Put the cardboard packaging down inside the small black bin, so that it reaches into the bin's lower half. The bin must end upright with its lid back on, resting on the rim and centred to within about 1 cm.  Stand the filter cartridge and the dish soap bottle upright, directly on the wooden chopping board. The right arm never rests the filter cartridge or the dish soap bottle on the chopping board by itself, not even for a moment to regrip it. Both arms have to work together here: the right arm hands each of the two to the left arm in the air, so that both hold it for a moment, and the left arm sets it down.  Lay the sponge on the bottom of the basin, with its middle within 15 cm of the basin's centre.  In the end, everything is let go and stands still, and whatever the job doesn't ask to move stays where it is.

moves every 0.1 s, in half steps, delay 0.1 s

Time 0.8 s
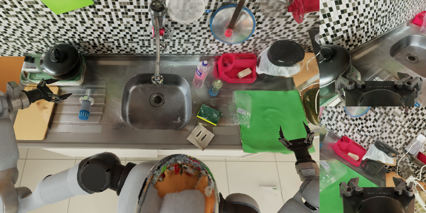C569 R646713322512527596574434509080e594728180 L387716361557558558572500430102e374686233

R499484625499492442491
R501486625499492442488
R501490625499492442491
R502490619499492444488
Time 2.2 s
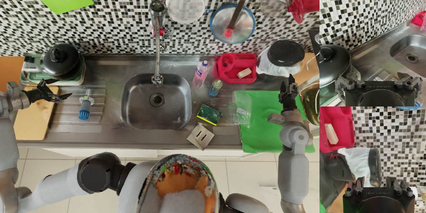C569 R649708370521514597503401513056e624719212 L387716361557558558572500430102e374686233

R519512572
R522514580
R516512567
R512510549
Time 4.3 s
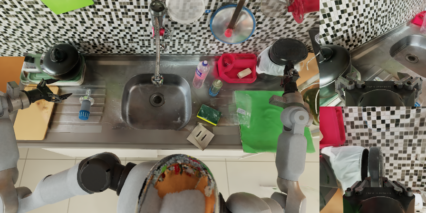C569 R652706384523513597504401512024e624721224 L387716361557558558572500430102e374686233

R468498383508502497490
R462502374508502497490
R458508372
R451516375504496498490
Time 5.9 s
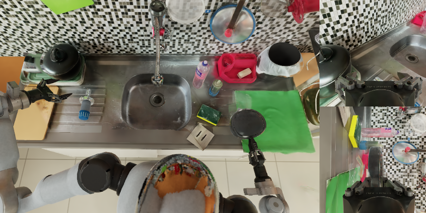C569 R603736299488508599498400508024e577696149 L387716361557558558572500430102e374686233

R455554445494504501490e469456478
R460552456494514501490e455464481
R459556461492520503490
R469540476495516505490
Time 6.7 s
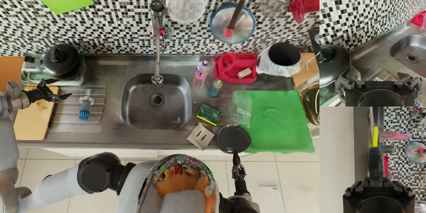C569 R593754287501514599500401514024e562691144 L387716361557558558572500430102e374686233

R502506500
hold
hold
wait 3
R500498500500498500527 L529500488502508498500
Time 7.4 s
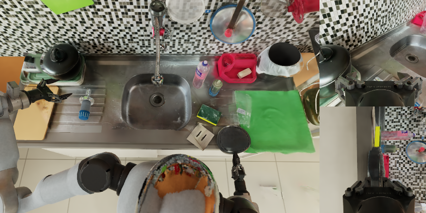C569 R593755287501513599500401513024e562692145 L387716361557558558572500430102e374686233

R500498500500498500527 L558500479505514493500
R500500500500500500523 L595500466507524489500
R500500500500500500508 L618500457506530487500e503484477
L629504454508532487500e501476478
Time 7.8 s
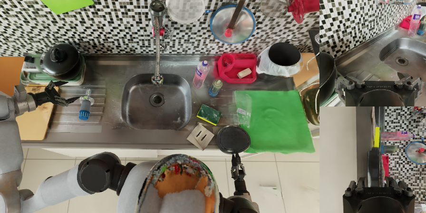C569 R593755287500513599500401513049e562692145 L405715355570550551560499420102e375688231

L627514450507532489500
R503494473498500502500 L629516450505532487500
R507486445 L631512454505532487500
R534460449494500517505 L631516452505532487500e491486511
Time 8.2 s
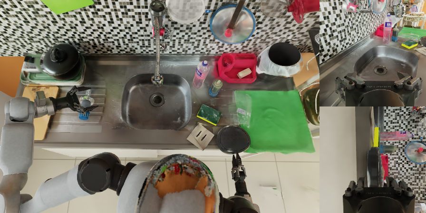C569 R594753282500513599501401513049e565686144 L431718345583542536540498408102e375686230

R561438468489500529506e555410485 L631518454506532487500e486478520
R561422507486494536508e594410497 L629528450503532490500
R552424532482492547506 L629528450503532488500
R513442575484492550514 L625526454503532488500
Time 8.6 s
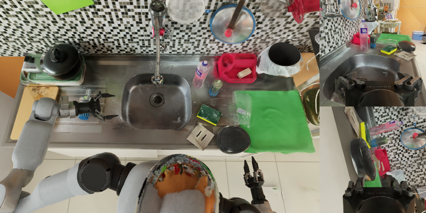C569 R607739282495522597532408522057e579672144 L457723336593533518519499402102e373684236

R478468603482492551512 L621528455501530490500
R452482621484490552515 L600524464501524492500
R447490627484490552510e637542580 L581518468501520492500e486486564
R445492630484492552513e633548599 L542510483502512496500e491488539
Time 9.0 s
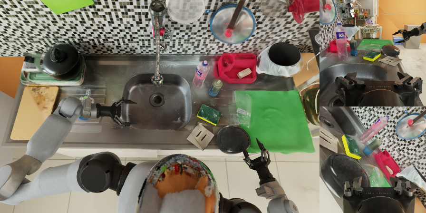C569 R602735305482530594565432534074e607669157 L478728329596527501501500400102e370684247

R450488631486494552510 L511502493
R449496627484492552513
R453498627482492553509
R458500620484494548513
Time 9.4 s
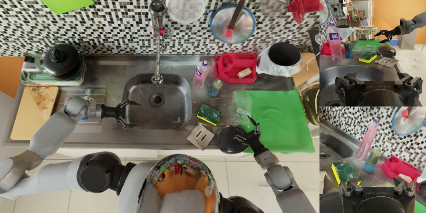C569 R592732332466529590586470542089e633669186 L480728328597526499499500400102e369683250

R459502614485494544509
R467510591486494534509
R474512570489494524506
R486510534494496513500
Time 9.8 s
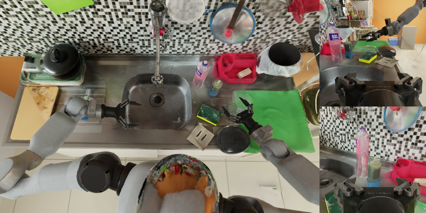C569 R586732352456526586589499545100e645657218 L480728328597526499499500400102e369683250

R495506511
R500504498
hold
hold
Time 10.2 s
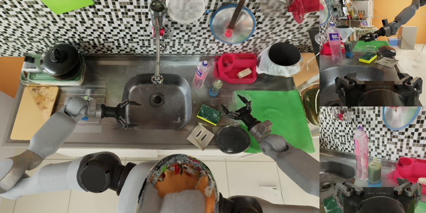C569 R585732353455526586589500546101e645655228 L479728328597526499499500400102e369683250

hold
R485508526
R472514552
R458518570
R457524576
R460524571
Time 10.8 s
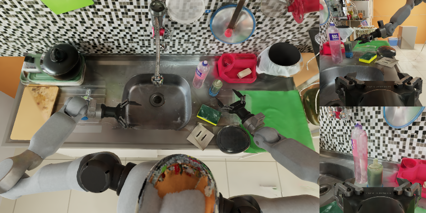C569 R579735364455526586589500546101e645655240 L479728328597526499499500400102e369683250

R465520563
R476514547500500500479e489522546
R482510536500500500479e491522529
R494508519500502500460
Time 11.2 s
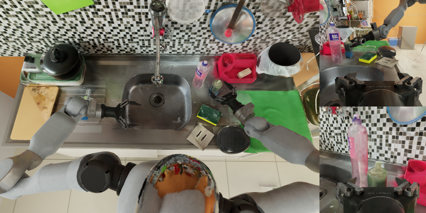C569 R573739376455526585589500547085e642658254 L479728328597526499499500400102e369683250

R497502506500500500460
R500502500500500500460
R500500502500500500469
R500500500500500500478
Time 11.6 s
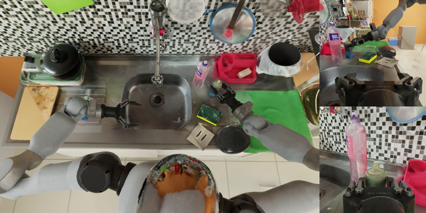C569 R572739377455526586589500546049e641659255 L479728328597526499499500400102e369683250

R500500500500500500478
R500500500500500500478
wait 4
R500474500
R500446500
R487422495502496500490
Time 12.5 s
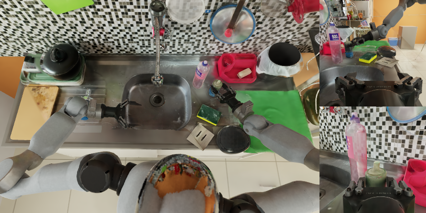C569 R573735377455527585589500546049e642657254 L479728328597526499499500400102e369683250

R474414489502492500490
R442444467502482502490
R413474448502472502490
R395498434500466500490
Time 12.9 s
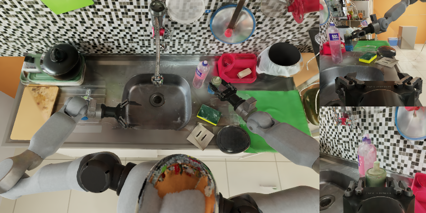C569 R562725371445526579582500557049e643653249 L479728328597526499499500400102e369683250

R393498432502466500490e499508508
R389498429500464500490e498510516
R387500429498464502490
R387498429500464502490
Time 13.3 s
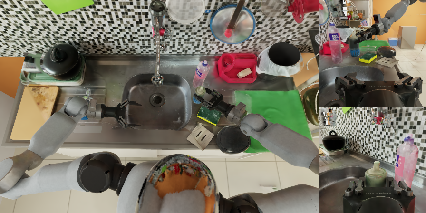C569 R540725356427527563565500576049e642653253 L479728328597526499499500400102e369683250

R387500429502464502490
R387500429502464500490
R386500427500464500490
R389498429500464500490
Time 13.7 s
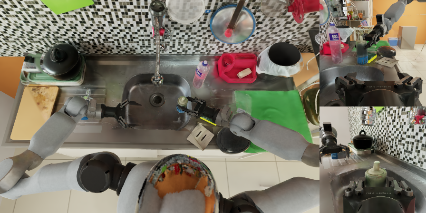C569 R517726342413526542544500590049e638654263 L479728328597526499499500400102e369683250

R391500429500464500490
R410500440500470502490e474518552
R428500452500476502490e477520541
R463500478500488500490
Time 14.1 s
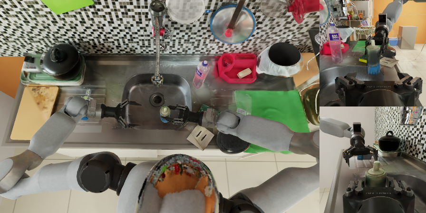C569 R498726329406526522523501597049e633655273 L479728328597526499499500400102e369683250

R487498494
hold
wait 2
L528508501
L556518499
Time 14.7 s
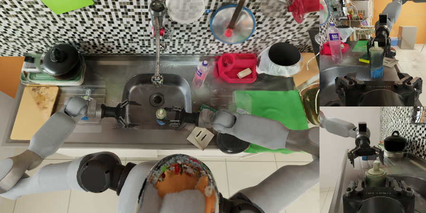C569 R496726328406526521521500598049e631656276 L481729329597526500500500400102e369683253

L579520490
L589522489
L585520490
L577518489
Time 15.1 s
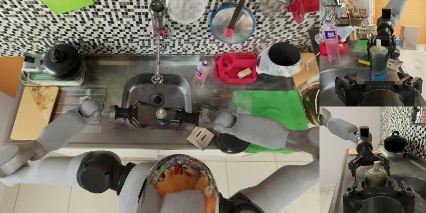C569 R496726328406526521521500598049e631656275 L498734329597526500500500400102e369679266

L559514491500502500480
L545510490500502500480
L523504493498500500460
L507500493498502500460
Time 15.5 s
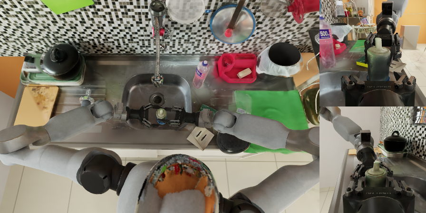C569 R496726328406526521521500598049e631656275 L507736328596526500500500400075e369674280

L502500498500500500460
L500500498500500500469e500506496
L500500498500500500478
L500500498500500500478
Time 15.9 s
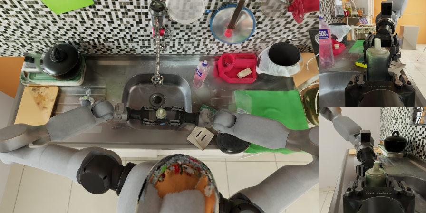C569 R496726328406526520521500598049e631656276 L507736328597526500500500400049e369673280

L500500500500500500478
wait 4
R500500500500500500536
R500500500500500500536
R500500500500500500530
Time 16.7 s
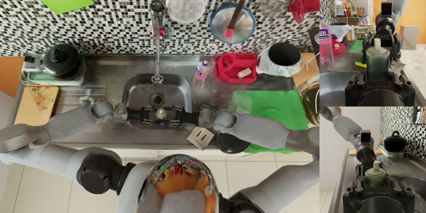C569 R496726328406526520521500598072e631656276 L507736328597526500500500400049e369674280

R500500500500500500512
hold
hold
hold
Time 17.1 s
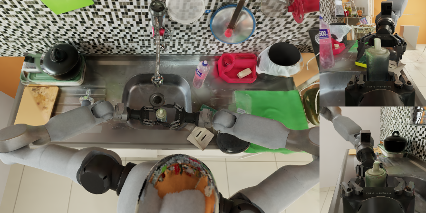C569 R496726328406526520521500598083e633655273 L507736328597526500500500400049e369676275

hold
R526492495 L472488499
R551486490 L444476501
R587482500500512502500 L408466509500488500490
R608480507500522502500 L385460514502482500490
R602484526502532502505 L373464516502470500490
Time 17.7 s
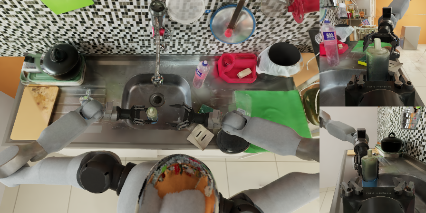C569 R512722329407525528529500596083e638654262 L490730328597526505505500400049e370682253

R583490540502538502505 L367468520500462502490
R568496542500538502506 L365472514500458502490
R562498543502538502500e515522444 L367470516502458500490
R558498543502538504505e512522452 L367474514500458500490
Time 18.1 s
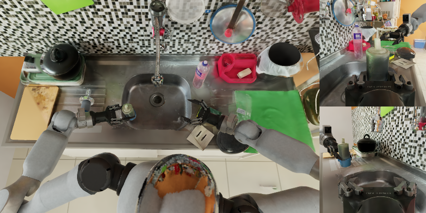C569 R528721339419523553554498584090e644655246 L462723332591525533534500406049e379683222

R556498544500538504500 L363478519498456502490
R556498544500538504505 L362482521498456502490
R556498544502538504500 L362482521500458500490e547500442
R556500544502538504500 L358486523500458500490e541506457
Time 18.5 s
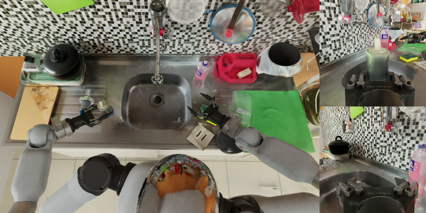C569 R540721348435521573574498567094e645657241 L437720335579526556558500419049e388681206

R554498544500536504500 L358488527500458500490
R551498542500536504505 L359490529500458502490
R552498544502536502505 L359492529500460502490
R541500535502530502506 L359494529500460500490
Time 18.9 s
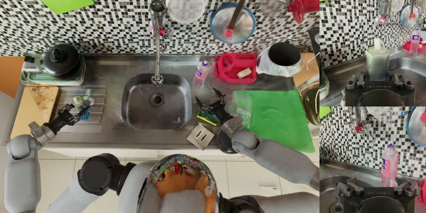C569 R555720360461518590592499539099e645660242 L405717342556527579582500442049e394683199

R534498532502526504500 L359496531500460500490
R516500516500514502500 L359498533500460500490
L359498535500460500490e496528515
Re497488510 L363500535500462500490e492532521
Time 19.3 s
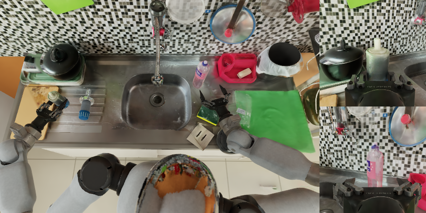C569 R559720364472517594596500529101e644661246 L379717347533527590594499466049e395685199

Re497486512 L365502535502464502490
L379516531502468502490
L393526527500472500490
L406546526500478498490
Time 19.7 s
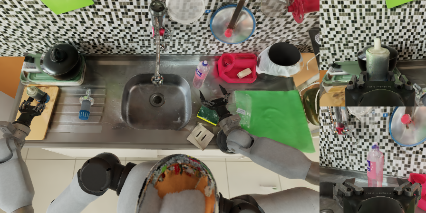C569 R559720364472517594596499529101e644660247 L353719354509526596600500490049e393691204

L414560523500480500490
L426570519500482500490
L436570518500486500490
L453556514500492500490
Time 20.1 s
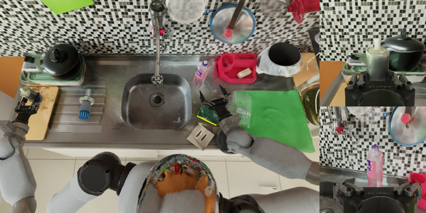C569 R559720364472517594596500529101e644659248 L337732359496526596600500504049e390697211

Re497490508 L467540508500494500490
Re497490508 L480528504
L489526505
L492526503
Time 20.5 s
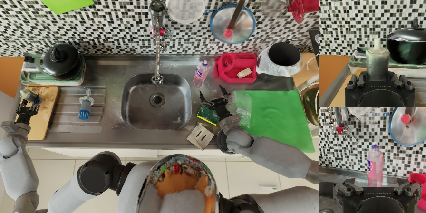C569 R559720364472517594596500529101e643658248 L331741360493526596600500508049e389701215

L496526502
L498514502
L498502504
L498496504
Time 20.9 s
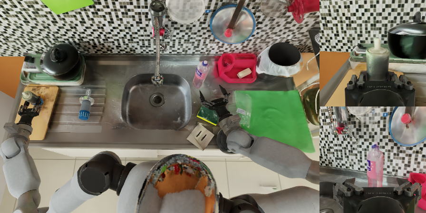C569 R559720364472517594596500529101e643658248 L331745360492526596600499508049e389702216

L500496504
L500496502
L500496504
L500496502
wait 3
R491506527 L500498500500498500537
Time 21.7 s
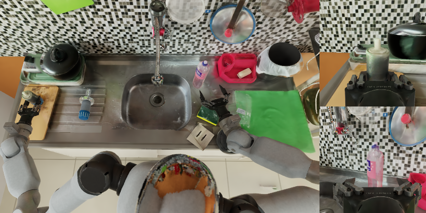C569 R559720364472517594596500529101e643658251 L331745360493526596600500508049e389702217

R484510554 L500500500500498500537
R479510577 L502500500500500500529
R478514585 L500504498498500500511
R476512584
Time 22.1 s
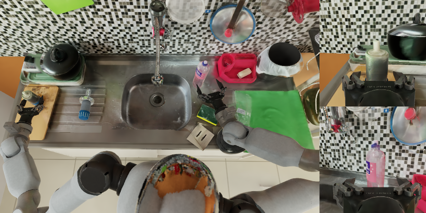C569 R555722375472518594596500528101e640659260 L331744361492526596600500508083e389702217

R479512579
R483510562500500500488 L501492474
R488508548500500500488 L504480447
R495504525500500500460 L505472427
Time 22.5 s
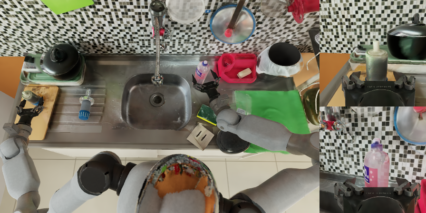C569 R551724390472518594596500529092e634661273 L331743355492527596600500508084e391700213

R499502510500500500460e492490513 L509468422
R500502502500500500460e493486511 L507470429
R500500500502500500472 L506472437
R500500500500500500479 L506482467
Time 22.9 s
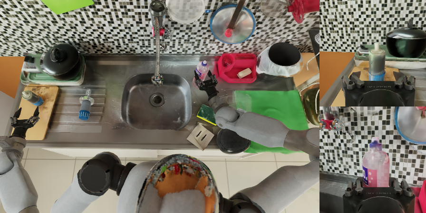C569 R551725391472517594596500528057e632660275 L332737340492527596600500508084e396696203

R500500502500500500479 L503492492
R500500500500500500479 L504496503
L502498502
L502498502
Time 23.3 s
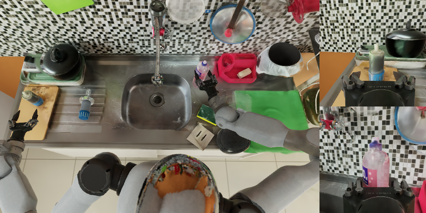C569 R551725391472517594596500528057e632660275 L332737339492527596600500508084e398695201

hold
R500472500 L522478501500508500500
R500442500 L542458499500518500500
R487418490502492500490 L570438499500528500500
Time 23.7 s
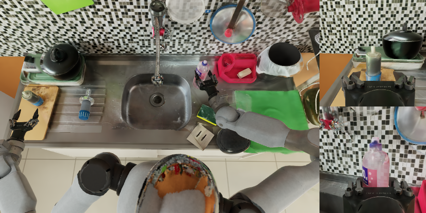C569 R551721391472519594596500528057e633657273 L337732339498526596600500502084e398692200

R475414475504486500490 L589428499500534500500
R449448444502472502490 L609432501500538502500
R423480417502460502490 L619444500500538502500
R418500403500454500490 L629464498500536500500
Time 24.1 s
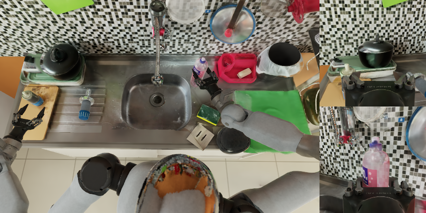C569 R540710380454517587588500547057e636651266 L358719338524526594597500475084e397685198

R415502400500452500490 L633478498500534500500
R417498401502452500490 L636490495500532500500
R415500400500452500490e506506487 L636498495498532500500
R415500400500454500490e502508498 L638500493498532500500
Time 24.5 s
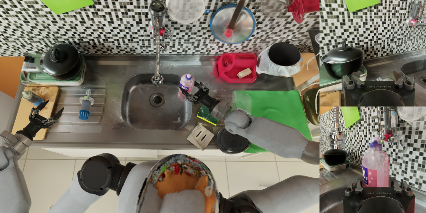C569 R522711358425518564565500576057e638651263 L386715338545526585588500453084e397682197

R413498400500452500490 L638498493500534500500e498510504
R413498400500452500490 L640500491500538500500e490514513
R414498404502452500490 L638498493500538500500
R428498422502460500490 L640500491500540500500
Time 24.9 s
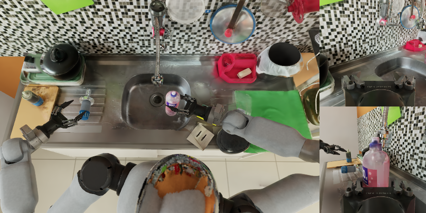C569 R504711336408518534535501594056e636651266 L414715336565527571574500432084e394683200

R442500439502470500490 L640500489500544498500
R470500467502484502490e492510517 L637500487500546498508
R491498491e500512504 L637502485502546500508
L637502481502548500509
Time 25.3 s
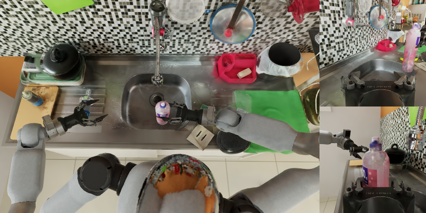C569 R496712328404517521521500598056e633652271 L442716334585526546548500412090e385683211

L636502479500550500505
L631502482500550500507
L627504481500550500505
L599504484500540500506
